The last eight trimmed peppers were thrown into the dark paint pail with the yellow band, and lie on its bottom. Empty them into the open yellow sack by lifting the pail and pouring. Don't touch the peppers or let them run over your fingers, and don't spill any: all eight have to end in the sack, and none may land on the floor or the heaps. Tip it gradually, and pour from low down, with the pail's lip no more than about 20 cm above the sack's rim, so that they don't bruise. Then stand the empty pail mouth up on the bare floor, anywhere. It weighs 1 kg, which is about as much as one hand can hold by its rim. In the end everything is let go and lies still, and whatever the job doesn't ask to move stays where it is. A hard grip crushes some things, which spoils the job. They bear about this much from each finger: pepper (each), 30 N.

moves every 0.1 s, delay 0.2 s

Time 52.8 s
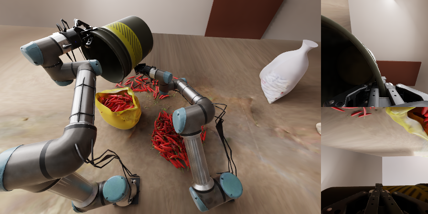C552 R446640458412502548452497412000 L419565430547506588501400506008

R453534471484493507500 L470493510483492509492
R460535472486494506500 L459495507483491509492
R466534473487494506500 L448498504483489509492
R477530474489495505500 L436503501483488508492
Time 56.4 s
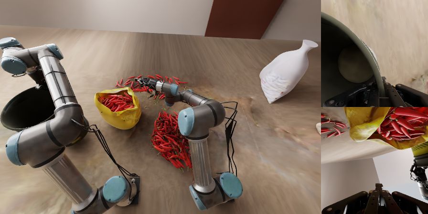C552 R455652433407502538463471412000 L328651395500600499518501598008

L507525491494505502493
L505516494496503501493
L503509496498502501493
L502505498
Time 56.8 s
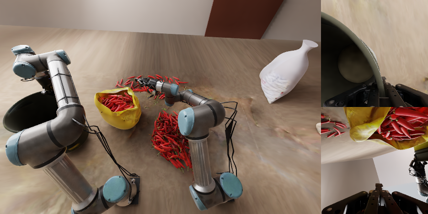C552 R455652433407502538463471412000 L329658393499600492522508597008

L501502499
L501500499
hold
hold
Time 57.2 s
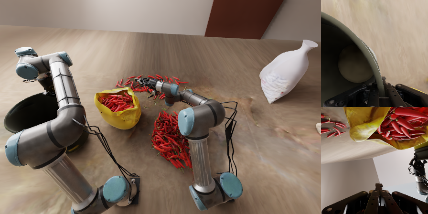C552 R455652433407502538463471412000 L330660392498600491523509597008

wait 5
L500503499
L500505498501500499493
L499510497502500498493
L499514496503500497493
L498516495503500496493
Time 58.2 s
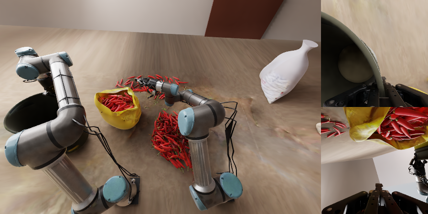C552 R455652433407502538463471412000 L330660392498600491523509597008

L498517495503500497493
L498516496502500497493
L498515497
L499513498
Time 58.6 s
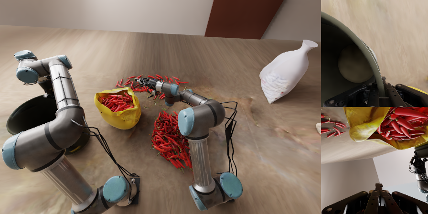C552 R455652433407502538463471412000 L330664391501600493524506597008

L499511498501500499493
L499509499
L499508499
L500506499
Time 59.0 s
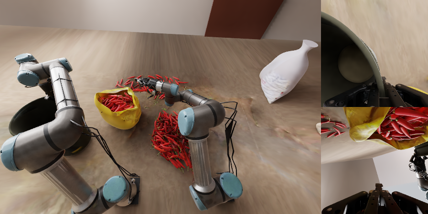C552 R455652433407502538463471412000 L330667390502600494524505597008

L500504500
L500502500
hold
hold
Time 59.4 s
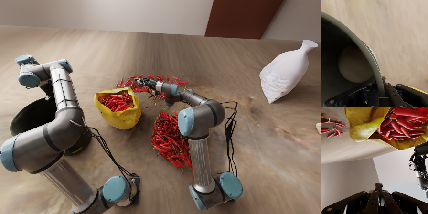C552 R455652433407502538463471412000 L330669390502600494524505597008

hold
L500501501501499500538
L500501502501499500538
L500500501500499500538
L500500501500500500538
